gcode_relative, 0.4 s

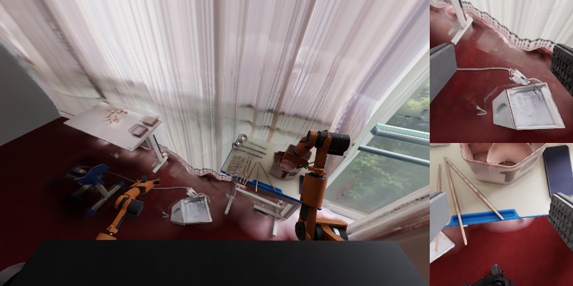R 515 -373 280, 38 -24 -89, -53 -85 0, 72. L 553 400 71, 75 2 -67, 2 -100 0, 72. Base. Camera 56 1 883, 71 1 -70, 0 -100 -1

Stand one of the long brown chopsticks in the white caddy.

M100 (base) 17.9 6.7 2.2
